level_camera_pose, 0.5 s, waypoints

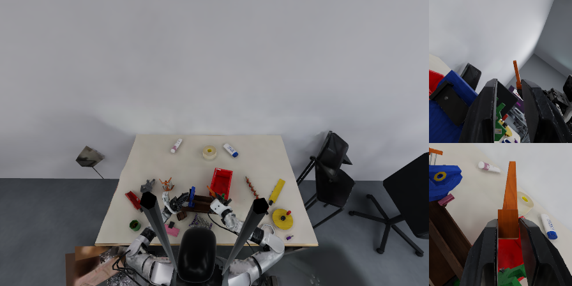R 10 850 379, -46 19 86, 71 -50 49, 16. L -135 858 388, 76 -41 50, 15 -64 -75, 22. Camera 1061, 1 76 65, 100 -1 0
R503712345454519586571450549016 L466714347576459550515436425022

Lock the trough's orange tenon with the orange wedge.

R491713348439513578560442556000 L467712347577458548514438423021
